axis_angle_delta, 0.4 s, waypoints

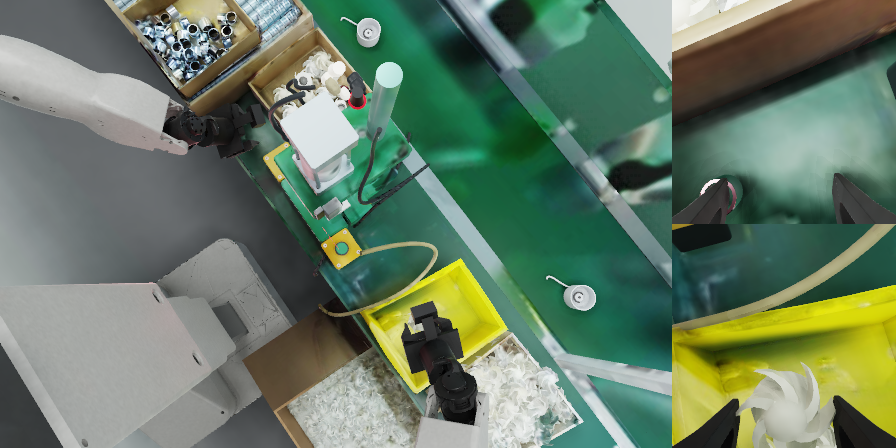R 475 -254 130, 16 47 -87, 95 -30 1, 51. L 423 308 21, 53 -5 -85, -29 -95 -12, 58. Camera 397 -85 1117, 6 9 -99, 82 -58 -1

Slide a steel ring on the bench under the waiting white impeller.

right position: 0.0 0.0 0.0; rotation: -0.81 0.48 -0.33 0.1; gripper: 0.9
left position: -0.6 -2.3 -0.4; rotation: -0.01 0.09 -1.00 12.6; gripper: 5.8
